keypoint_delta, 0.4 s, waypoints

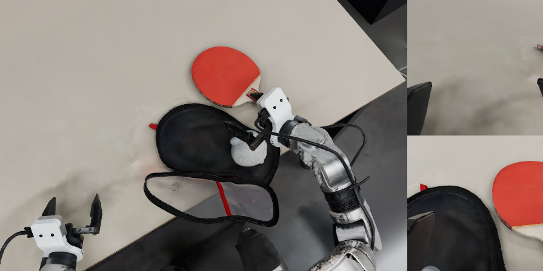R 77 738 322, -71 38 59, 67 11 74, 82. L -250 760 141, -1 31 95, 99 -11 4, 82. Camera 844, 0 94 34, 100 0 0

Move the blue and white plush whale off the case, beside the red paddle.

R566468449516554430471534462
